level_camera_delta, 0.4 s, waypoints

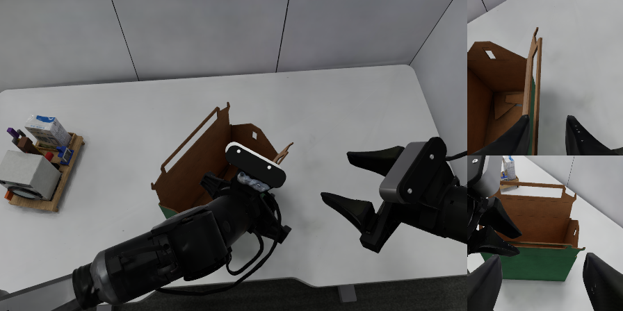R 143 441 188, -68 51 53, 59 -6 81, 60. L 40 550 209, 38 75 53, 80 2 -60, 26. Camera 845, 0 89 45, 100 0 0

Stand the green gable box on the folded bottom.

R500500500500500500499 L461469538491506482501
